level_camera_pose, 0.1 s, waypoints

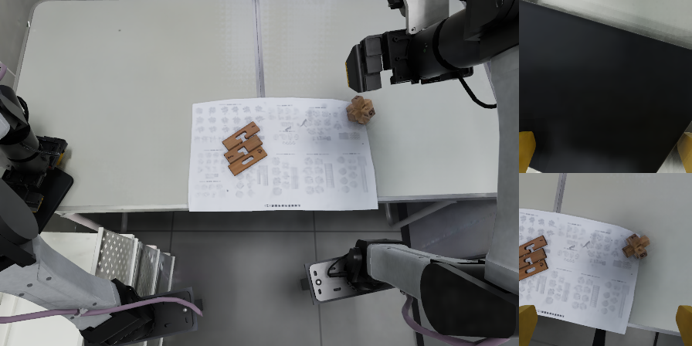R 201 395 309, -12 89 45, 98 2 22, 94. L -444 675 225, -24 96 -14, 10 17 98, 94. Camera 696, 2 94 34, 100 -2 0
R550599327488589545598502522094 L389669306476596486510517598094

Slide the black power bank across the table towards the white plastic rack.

L389664308475596487510516598094
